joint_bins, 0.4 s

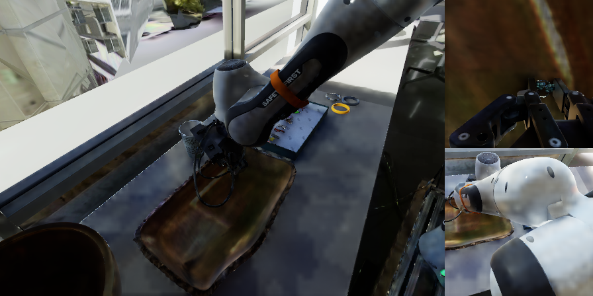R joints 32 23 -13 -120 7 144 123, 553 188 25, 0 0 -100, 94 -33 0, 25. Camera 203 568 574, 54 -53 -66, -72 -69 -4

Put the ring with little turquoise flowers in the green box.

130 117 126 127 124 119 130 1
